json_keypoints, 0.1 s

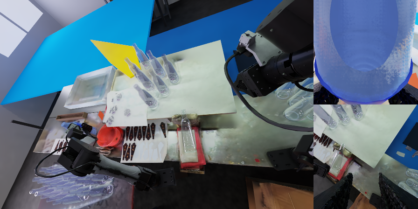R 201 -146 346, 45 32 -83, 36 -92 -16, 48. L 364 783 125, 58 77 -28, 80 -60 -1, 67. Camera 3 -1 702, 50 28 -82, -13 -91 -39
{"right": {"points": [146.6, -184.4, 446.2, 188.7, -115.0, 351.6, 213.0, -177.2, 341.0]}, "left": {"points": [294.6, 691.0, 157.7, 398.6, 757.0, 124.2, 328.9, 809.6, 125.1]}}

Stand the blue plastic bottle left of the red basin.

{"right": {"points": [146.6, -184.3, 446.2, 188.6, -114.6, 351.7, 213.2, -177.6, 340.9]}, "left": {"points": [291.8, 692.0, 141.9, 380.4, 769.6, 108.9, 343.3, 798.1, 109.6]}}
